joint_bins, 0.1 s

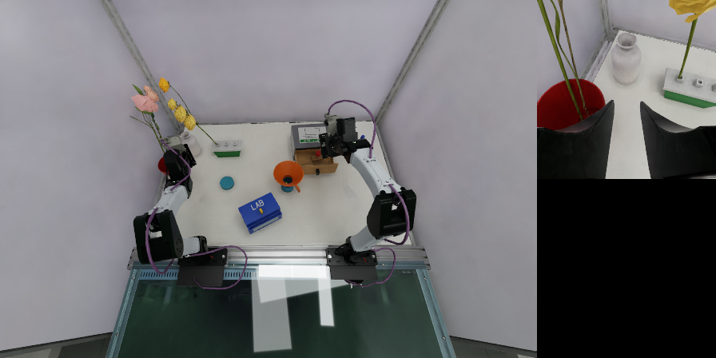R joints 9 90 76 -31 -4 -5, 413 -229 187, 68 18 -71, -27 96 -2, 49. L joints 10 75 39 22 -7 -4, 402 397 189, 92 29 -25, 31 -95 5, 35. Camera -170 0 962, 50 3 -87, 0 -100 -3

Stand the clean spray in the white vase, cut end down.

128 128 128 128 127 128 147 116 147 122 166 122 124 102
